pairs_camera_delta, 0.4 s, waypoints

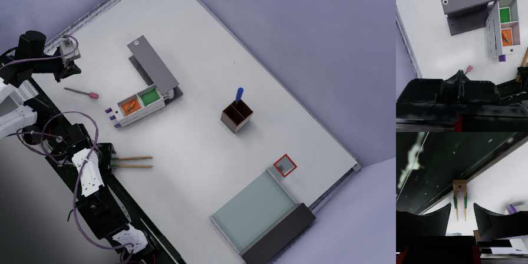R -316 107 1343, -1 22 98, -2 -98 22, 57. L -413 -213 1269, 71 -11 69, 36 91 -22, 0. Camera 1356, 0 -23 -97

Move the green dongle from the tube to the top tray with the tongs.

R: position x=+0 y=+4 z=+7 rotation rx=-0.9 ry=+0.4 rz=+0.2 grip=+1 | L: position x=+0 y=+0 z=+0 rotation rx=+0.0 ry=+0.0 rz=-0.1
